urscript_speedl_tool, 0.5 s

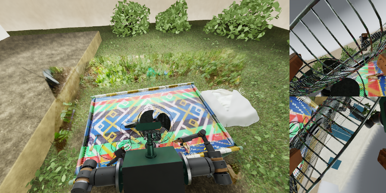R 267 1107 409, -97 2 -25, 8 -92 -39, 72. L -184 1151 349, 80 -49 34, 55 37 -75, 72. Camera 1442, -2 73 68, 100 3 0

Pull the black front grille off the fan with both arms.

speedl(in_tool([0.001, -0.020, 0.022, 0.52, -0.09, 0.08]), a=5) # right
rq_move(1) # right
speedl(in_tool([-0.042, 0.007, -0.016, -0.13, 0.10, 0.30]), a=5) # left
rq_move(0) # left
